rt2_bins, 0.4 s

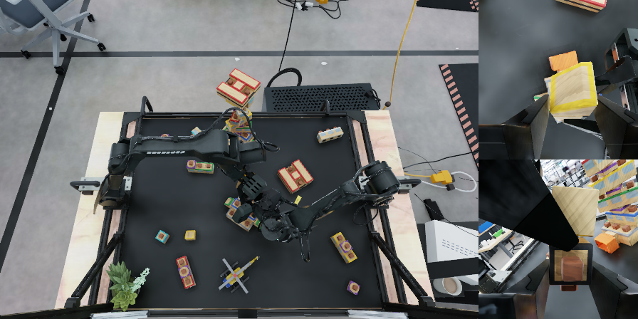R -6 4 144, 79 60 -10, 47 -71 -52, 31. L 11 4 175, -2 -29 -96, -72 -66 22, 39. Camera -295 17 1010, 41 0 -91, 0 -100 0

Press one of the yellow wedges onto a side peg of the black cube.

0 128 128 127 127 128 128 255 129 126 132 128 128 128 134
